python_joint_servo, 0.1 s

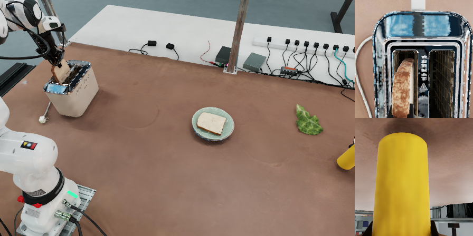R joints -18 44 -5 -93 34 77 19, 461 -551 117, -51 75 -43, -82 -57 -1, 59. L joints 9 6 20 -119 -4 123 26, 497 783 239, 0 -2 -100, 6 -100 2, 16. Camera -185 -17 894, 61 19 -77, 28 -96 -1
right.servo_j([-0.314, 0.766, -0.084, -1.627, 0.587, 1.343, 0.339])
right.gripper.move(0.059)
left.servo_j([0.152, 0.107, 0.353, -2.071, -0.068, 2.140, 0.459])
left.gripper.move(0.016)

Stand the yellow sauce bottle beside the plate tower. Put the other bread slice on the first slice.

right.servo_j([-0.312, 0.673, -0.092, -1.672, 0.587, 1.297, 0.380])
right.gripper.move(0.019)
left.servo_j([0.144, 0.022, 0.352, -1.997, -0.013, 1.997, 0.410])
left.gripper.move(0.000)
